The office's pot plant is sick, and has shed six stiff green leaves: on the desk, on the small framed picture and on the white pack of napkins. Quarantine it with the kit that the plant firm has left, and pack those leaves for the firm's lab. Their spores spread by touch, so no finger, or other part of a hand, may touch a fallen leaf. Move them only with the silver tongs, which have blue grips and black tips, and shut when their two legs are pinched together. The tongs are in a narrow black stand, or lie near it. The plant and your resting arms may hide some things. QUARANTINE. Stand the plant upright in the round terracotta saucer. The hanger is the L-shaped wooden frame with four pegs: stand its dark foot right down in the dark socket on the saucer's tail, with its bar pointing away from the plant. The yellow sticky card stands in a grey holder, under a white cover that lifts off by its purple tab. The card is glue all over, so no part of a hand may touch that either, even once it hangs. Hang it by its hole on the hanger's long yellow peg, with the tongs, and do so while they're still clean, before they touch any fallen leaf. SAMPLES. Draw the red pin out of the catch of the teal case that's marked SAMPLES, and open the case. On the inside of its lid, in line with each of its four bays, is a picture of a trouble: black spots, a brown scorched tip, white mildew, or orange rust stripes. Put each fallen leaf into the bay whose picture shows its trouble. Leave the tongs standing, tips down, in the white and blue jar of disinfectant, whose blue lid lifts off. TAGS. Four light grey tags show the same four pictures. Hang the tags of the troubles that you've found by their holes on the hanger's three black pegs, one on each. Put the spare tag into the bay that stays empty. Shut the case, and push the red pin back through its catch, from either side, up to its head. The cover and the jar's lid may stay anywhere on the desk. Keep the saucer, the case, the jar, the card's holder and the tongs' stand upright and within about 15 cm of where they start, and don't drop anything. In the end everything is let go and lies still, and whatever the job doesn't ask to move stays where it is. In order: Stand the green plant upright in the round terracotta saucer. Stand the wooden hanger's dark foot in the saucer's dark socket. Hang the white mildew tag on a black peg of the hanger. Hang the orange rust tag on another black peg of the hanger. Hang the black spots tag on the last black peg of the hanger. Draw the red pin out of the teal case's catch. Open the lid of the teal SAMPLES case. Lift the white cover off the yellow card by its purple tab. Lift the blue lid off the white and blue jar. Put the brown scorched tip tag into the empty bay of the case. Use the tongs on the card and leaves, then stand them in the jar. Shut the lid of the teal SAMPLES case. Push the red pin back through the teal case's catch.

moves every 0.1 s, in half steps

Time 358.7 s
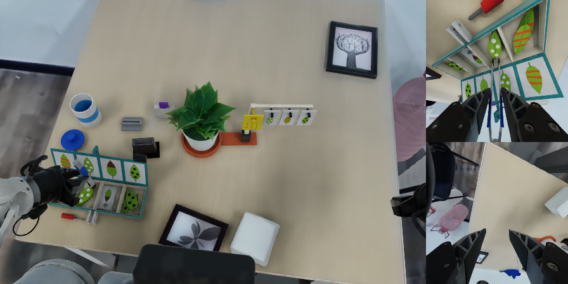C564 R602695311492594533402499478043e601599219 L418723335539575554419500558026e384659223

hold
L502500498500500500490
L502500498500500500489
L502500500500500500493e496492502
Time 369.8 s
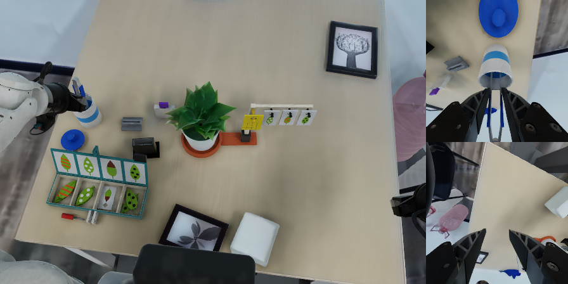C564 R602695311492594533402499478043e601599219 L408721391522581554408500539022e381638284

L498510498
L498508498
L498504500
hold
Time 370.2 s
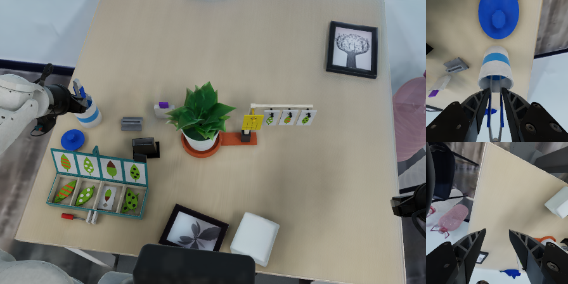C564 R602695311492594533402499478043e601599219 L408722390522581553408500539022e381639284

hold
hold
L498502500500500500519
L498502500500500500519
L500500500500500500511
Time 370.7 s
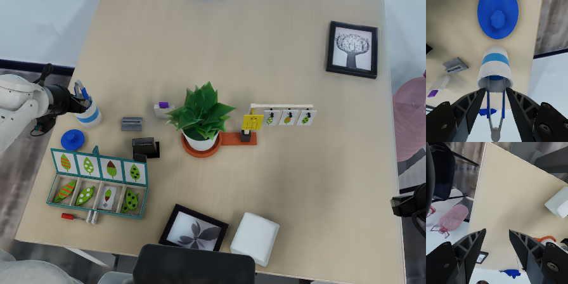C564 R602695311492594533402499478043e601599219 L407722390522581554408500539040e381639284

hold
hold
hold
hold
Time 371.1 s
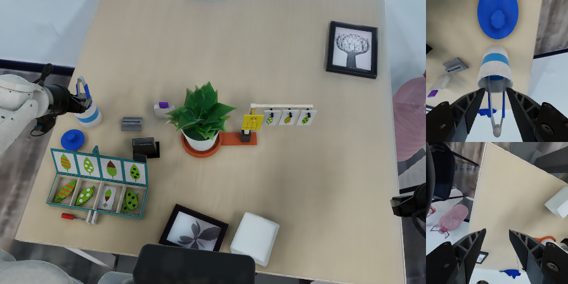C564 R602695311492594533402499478043e601599219 L407722390522581554408500539041e381638284

L499490494
L497478490
L493474493
L496472494
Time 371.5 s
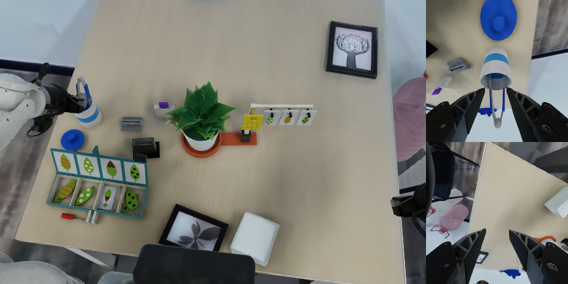C564 R602695311492594533402499478043e601599219 L407719388522582553408500539041e379638281

L495470490
L495470492
L495470492
L495470490
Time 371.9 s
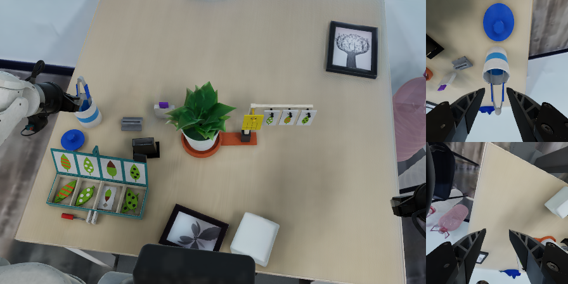C564 R602695311492594533402499478043e601599219 L406714386522582553408500539041e378637278

L495472492
L495472490
L495470490
L493470491
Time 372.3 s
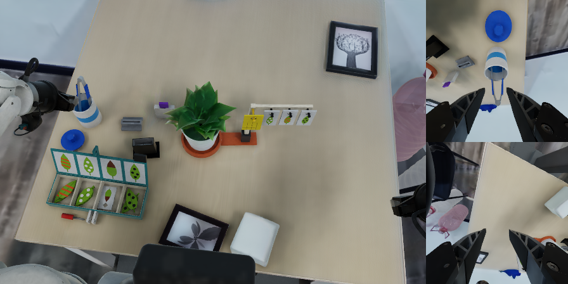C564 R602695311492594533402499478043e601599219 L405709384522582553408500539041e377636274

L495470490
L495470490
L495474492
L496484496
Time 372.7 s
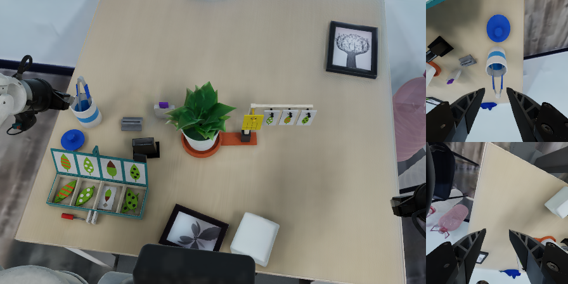C564 R602695311492594533402499478043e601599219 L404704382522582553408500539041e376635272

L498494500
hold
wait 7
L510494495498498502500
L519490488494498502500
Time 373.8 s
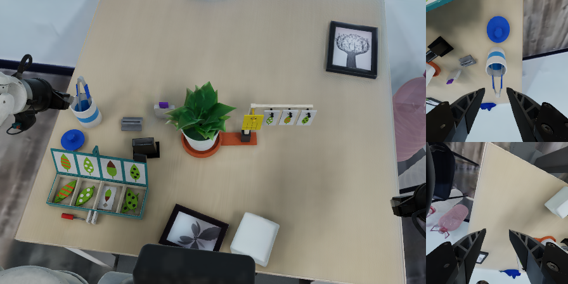C564 R602695311492594533402499478043e601599219 L405704381521583552407499538041e376635271

L529488488492498501500
L527488490492498501500
L529490488492500501500
L527490488492498503500
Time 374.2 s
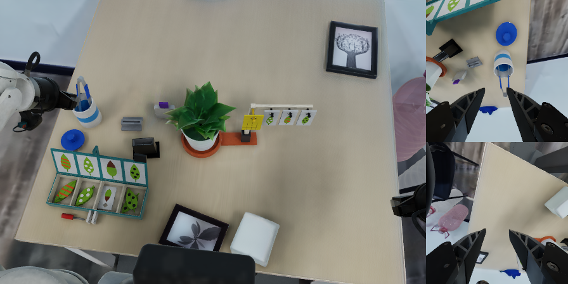C564 R602695311492594533402499478043e601599219 L410702379519586547407501536041e376635272

L527492488492498503500
L531490487492500501500
L523492488494500501500
L523494488494498502500
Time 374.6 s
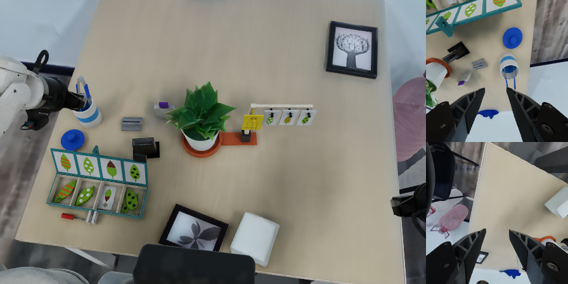C564 R602695311492594533402499478043e601599219 L414700376517589543406501534041e376634274

L525498484492498503500
L531496483490500501500
L527496484490498501500
L523498488492498503500
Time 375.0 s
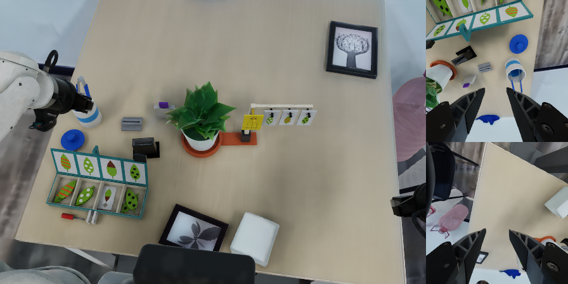C564 R602695311492594533402499478043e601599219 L420700372515592537405503532041e377633276

L521500486492498503500
L523500484492498503500
L525502482490498503500
L525502482490498503500
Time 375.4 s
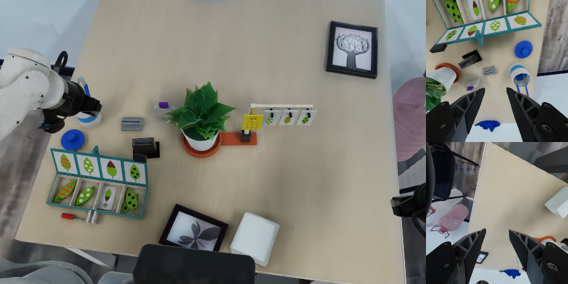C564 R602695311492594533402499478043e601599219 L424700369513594531405503530041e379629279

L519502484492500505500
L521504482490500503505
L523506482488498503505
L523506482490496503500
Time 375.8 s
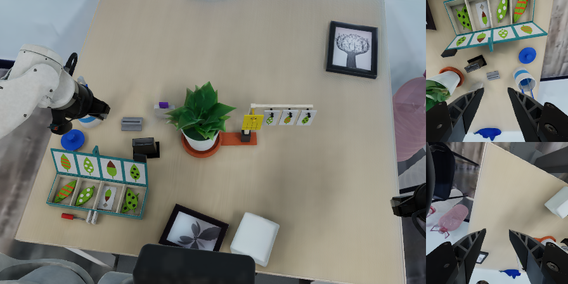C564 R602695311492594533402499478043e601599219 L428701366510596525404503528046e380626283

L523506482490496503500
L519506484490498503500
L519506484490498503500
L521508482488496503500e518468523
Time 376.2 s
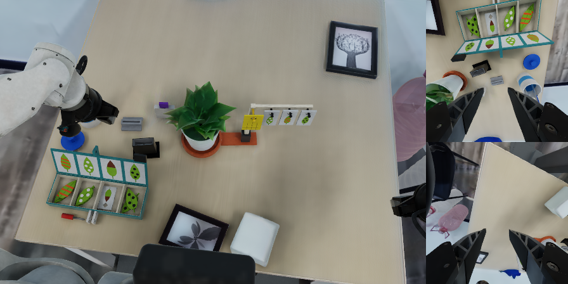C564 R602695311492594533402499478043e601599219 L432702362509598518404504527046e382623286

L521508484488496503500e522464524
L517508485490498505500
L513508487490498505500
L517508485490496503500
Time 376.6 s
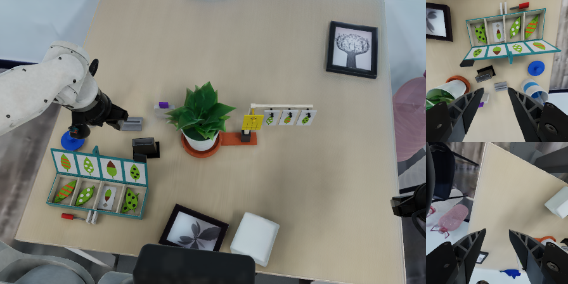C564 R602695311492594533402499478043e601599219 L437703358506599510403504524046e387617291

L519508486488496505500
L521510484488496505500e530470528
L519510484488496505500
L513508487488496503500
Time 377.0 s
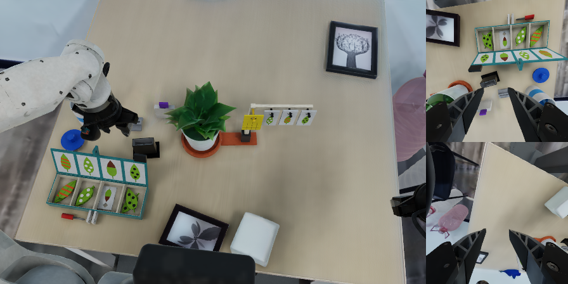C564 R602695311492594533402499478043e601599219 L442705355504600501402503522046e392613296

L515508489490496503500
L517510485488496505500
L519512482486496505500
L517510487488496505500
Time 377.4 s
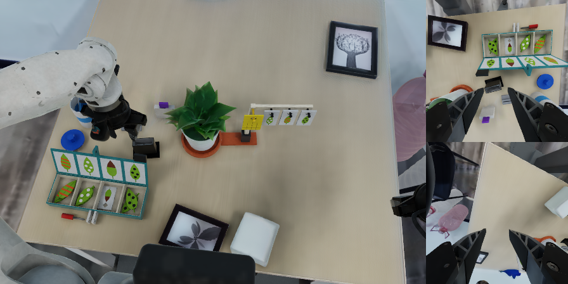C564 R602695311492594533402499478043e601599219 L446706352501600493402503519046e398610300

L515510489488496505500
L509508493492498503500
L505508494494498502500
L509508489492496503500
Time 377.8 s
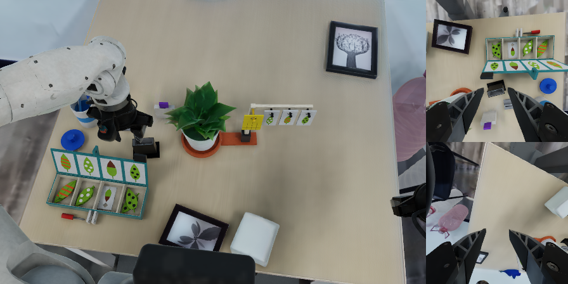C564 R602695311492594533402499478043e601599219 L449707350500599487402502517046e402608303

L511508489492498505500
L509506491492498505500
L509506493492498503500
L508506495494498502500
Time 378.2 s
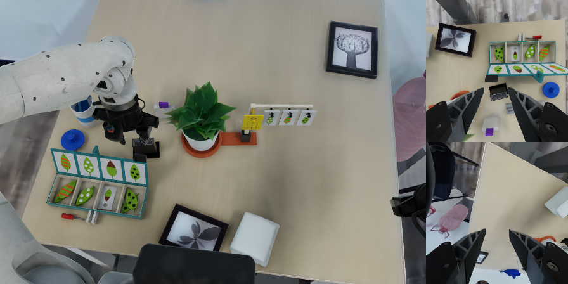C564 R602695311492594533402499478043e601599219 L451707349498598482401501516046e406607306

L505508494494498502500
L505506494494498502500
L503506494494498502500
L504506496
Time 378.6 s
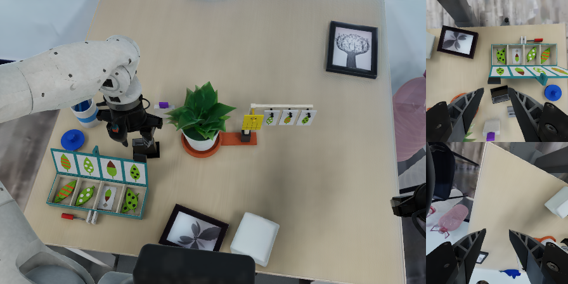C564 R602695311492594533402499478043e601599219 L453708348497598479401501515046e409607307

L502508496
L501510494496498502500
L501510494
L500512496
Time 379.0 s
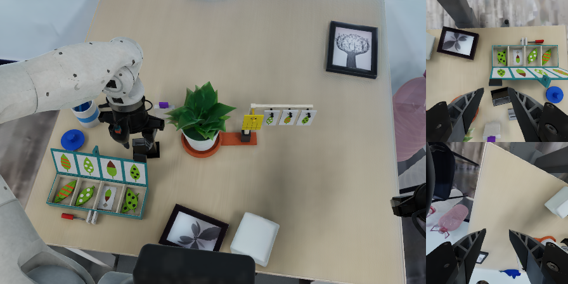C564 R602695311492594533402499478043e601599219 L453709347497597478401500515046e410607308

L500512496
L502512496498498500500
L501510494
L502508496
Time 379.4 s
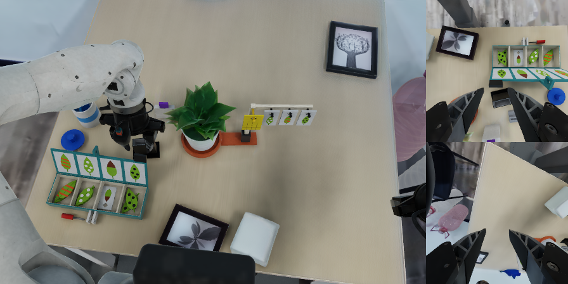C564 R602695311492594533402499478043e601599219 L454711346497597477401500514046e410608309

L502506498
L500504498e496512502
Le496510502
L502504498
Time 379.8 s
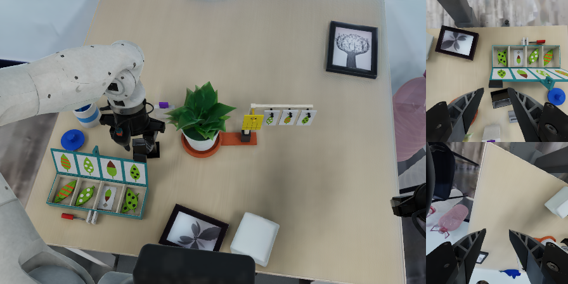C564 R602695311492594533402499478043e601599219 L454711346497597477401500514046e410609309

L502504498
hold
hold
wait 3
L500504498498500500500
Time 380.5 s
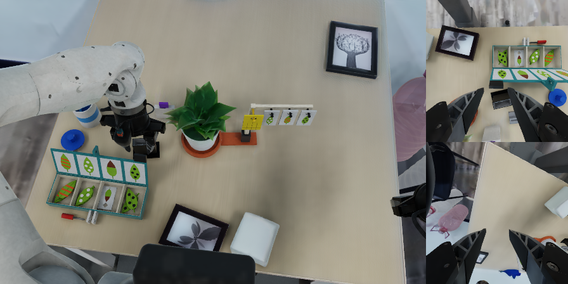C564 R602695311492594533402499478043e601599219 L454712346497597477401500514046e410609309

L500510496
L500512496
L500512498
L500510498
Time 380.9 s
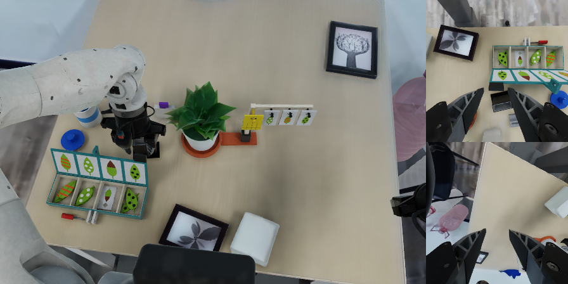C564 R602695311492594533402499478043e601599219 L454714345497597476401500514046e410610310

L500510498
L500510498
L500508496
L500508496
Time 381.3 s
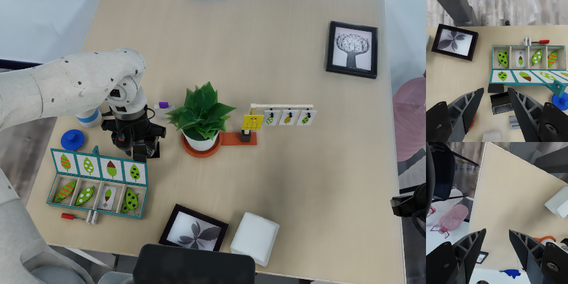C564 R602695311492594533402499478043e601599219 L454716345497597476401500514046e410612310

L500508498
L500510498e494516502
L500510498e492516503
L500510498
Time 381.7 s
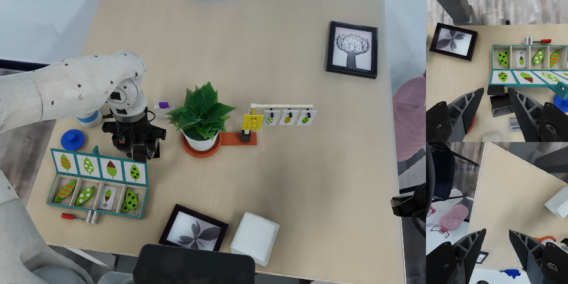C564 R602695311492594533402499478043e601599219 L453718344497597476401500514046e409614310

L500508498
L500506498
L500504498
L500504500
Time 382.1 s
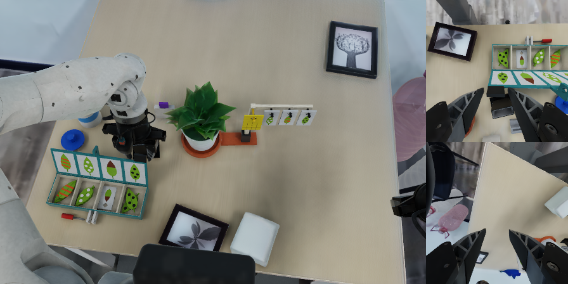C564 R602695311492594533402499478043e601599219 L453719344497597476401500514046e409614310

L500502500500500500495
L500500500500500500495
L500500500500500500494
L500500500500500500494
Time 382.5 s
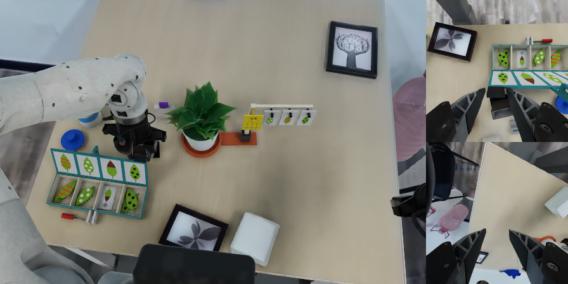C564 R602695311492594533402499478043e601599219 L453719344497597476401500514039e409614310

L500500502500500500494
L500500500500500500494
L500500500500500500494
L500500500500500500494
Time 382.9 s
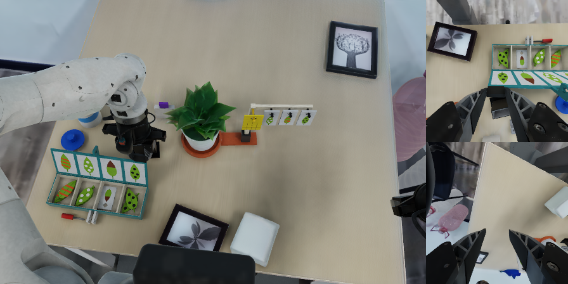C564 R602695311492594533402499478043e601599219 L453719344497597476401500514032e409614310

L500500500500500500494
L500500500500500500495
L500500500500500500495
L500500500500500500507
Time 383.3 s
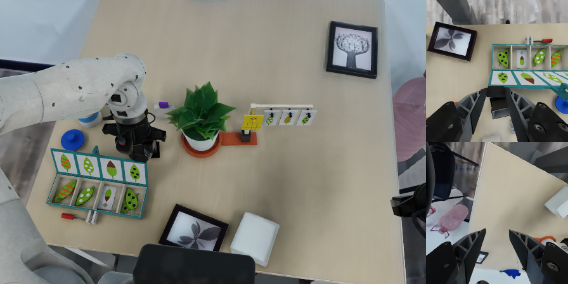C564 R602695311492594533402499478043e601599219 L453719344497597476401500514032e409614310

hold
hold
hold
L499496488
L498490478504500500500
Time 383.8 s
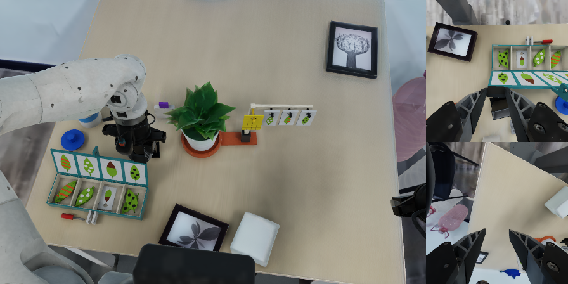C564 R602695311492594533402499478043e601599219 L453718343497597476401500514032e408614309

L496488472506500499500
L496490478
L496492480512502499500
L496492478524500496500
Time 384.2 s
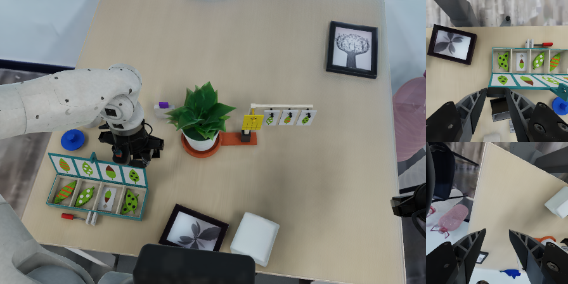C564 R602695311492594533402499478043e601599219 L453717338498599484401500514032e402613304

L496492472526500496500
L495494468526502496500
L497496468528502496500e441528447
L498498472522500496500e452530454
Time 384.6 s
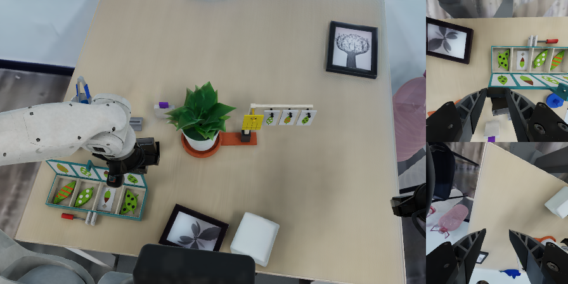C564 R602695311492594533402499478043e601599219 L452716334500600504401499514032e390616294

L500500472522500496500
L499502470526500496500
L500504472522502496500
L499508470508502497500
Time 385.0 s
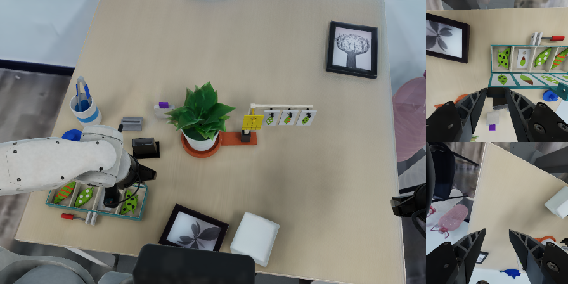C564 R602695311492594533402499478043e601599219 L451716329502598521401499514032e383621286

L497510466
L497512466
L498508476
L498510476492500501500e496512494
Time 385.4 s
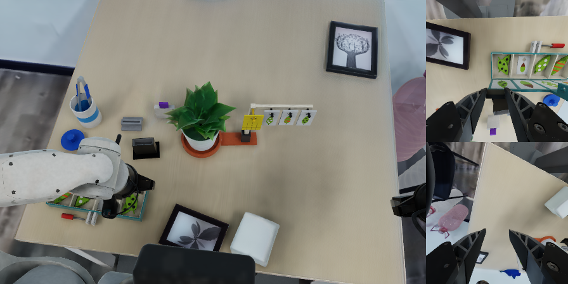C564 R602695311492594533402499478043e601599219 L451718324502598520401500514032e381623284

L496514472486500501500e500508502
L495516470482500502500
L496514478484500501500
L496516478486500503500
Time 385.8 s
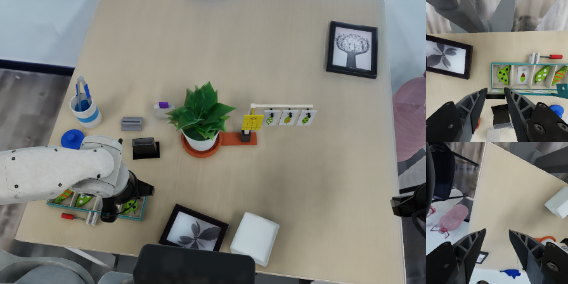C564 R602695311492594533402499478043e601599219 L450720319502600509401500514032e382623285

L496518478488500503500
L494520476486500503500
L494518478488498501500
L495520482492498501500
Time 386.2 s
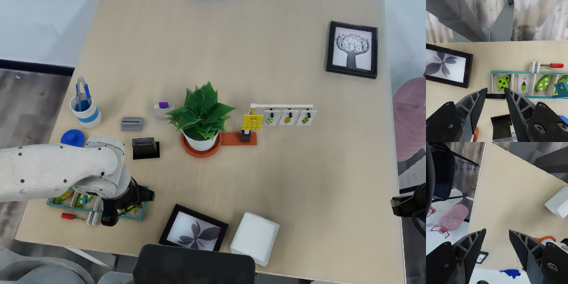C564 R602695311492594533402499478043e601599219 L450724315501600501401501514032e384623287

L494522480492500503500
L495524482492500503500
L495522484494500502500e501514506
L495522488494500502500e500516504
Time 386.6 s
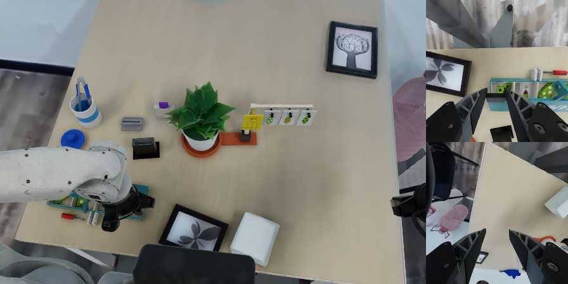C564 R602695311492594533402499478043e601599219 L449728311499600496401500514032e384624289

L495522490
L495522492496500500500
L497520492
L495518492496500502500
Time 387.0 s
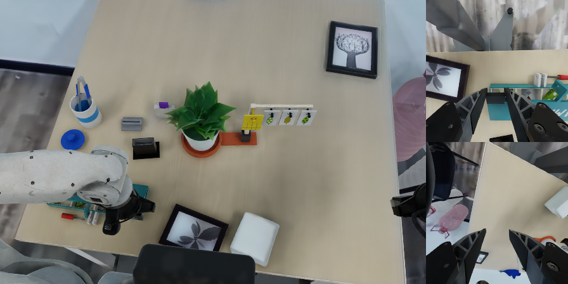C564 R602695311492594533402499478043e601599219 L449732309499600494401500515032e385626290

L496516494
L498516496
L498516496
L498514498
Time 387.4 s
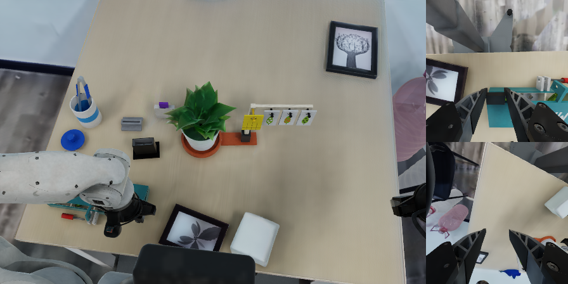C564 R602695311492594533402499478043e601599219 L449735308499600492401500515032e386627292

L498512498
L498510498
L496510498
L496510498
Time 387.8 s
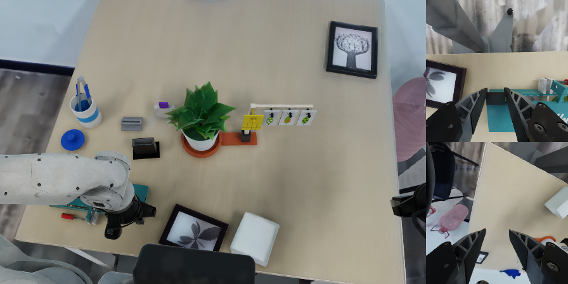C564 R602695311492594533402499478043e601599219 L449737308499600493401500515032e386628293

L498510500
L498510500
L498510500
L498510500
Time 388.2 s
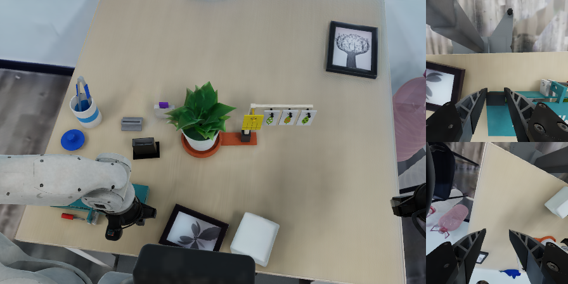C564 R602695311492594533402499478043e601599219 L449738307499600492401500514032e387628294

L498510500
L496510500
L496510500
L498510500
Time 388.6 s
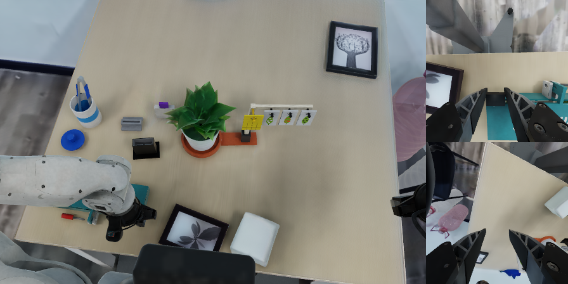C564 R602695311492594533402499478043e601599219 L449740307499600492401500514032e387629294

L498506502
L498502502
hold
hold
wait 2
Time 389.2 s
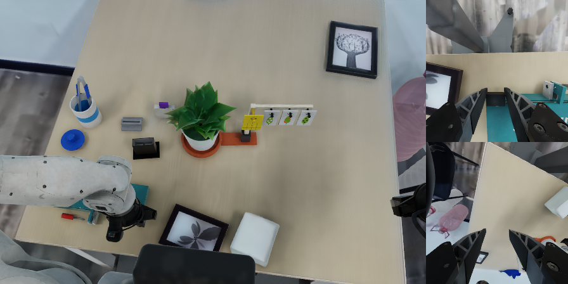C564 R602695311492594533402499478043e601599219 L449740307499600492401500514032e387629295

L498500502500500500515
L498500500500500500515
L500500500500500500509
hold
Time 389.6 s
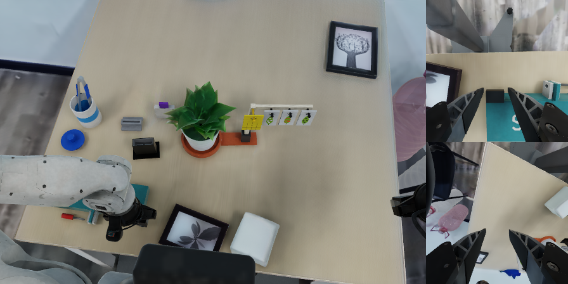C564 R602695311492594533402499478043e601599219 L448741307499600492401500514046e387629294

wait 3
L500488500
L500476502
L502476504
L502474504
